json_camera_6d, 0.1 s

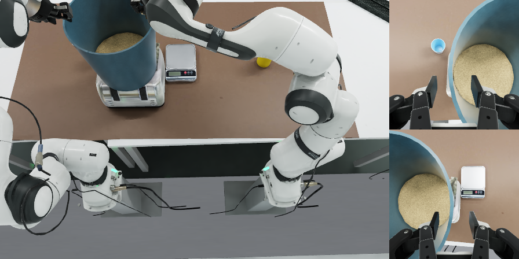R -125 -365 871, -13 2 99, 99 -1 13, 51. L -421 -348 864, 6 -11 99, 99 -10 -7, 50. Camera 1154, 1 -36 -93
{"right": {"position": [-0.125, -0.365, 0.871], "rotation": [-0.008, -1.000, 0.020, 0.991, -0.005, 0.132], "gripper": 0.051}, "left": {"position": [-0.421, -0.348, 0.864], "rotation": [-0.109, -0.989, -0.104, 0.992, -0.101, -0.073], "gripper": 0.050}}

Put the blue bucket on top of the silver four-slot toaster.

{"right": {"position": [-0.122, -0.371, 0.843], "rotation": [-0.019, -1.000, 0.023, 0.992, -0.016, 0.129], "gripper": 0.050}, "left": {"position": [-0.423, -0.340, 0.827], "rotation": [-0.107, -0.989, -0.105, 0.992, -0.100, -0.075], "gripper": 0.050}}
